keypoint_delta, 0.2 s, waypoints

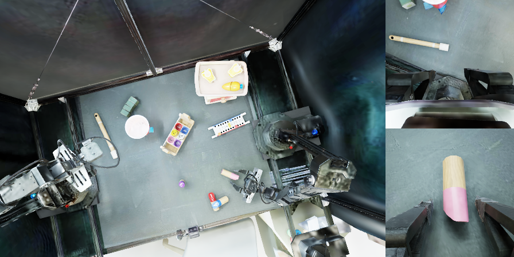R 191 988 -130, -75 58 32, 39 1 92, 45. L -359 750 -58, 8 100 6, 61 0 -80, 45. Camera 1002, 0 100 9, 100 0 0

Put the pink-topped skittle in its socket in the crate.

R499500498518500542483500460 L499500500505500496500501504
